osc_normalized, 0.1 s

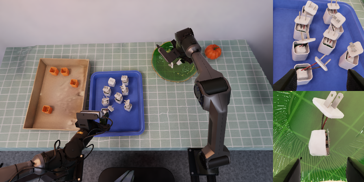R 490 -248 74, 17 -18 -97, 85 53 4, 43. L 193 143 130, 72 -33 -61, -20 -94 27, 51. Camera -3 -2 900, 36 -1 -93, -4 -100 0

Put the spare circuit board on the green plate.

[0.000, 0.004, 0.061, 0.007, -0.033, 0.007, 0.10, 0.000, 0.000, 0.000, 0.000, 0.000, 0.000, -0.05]
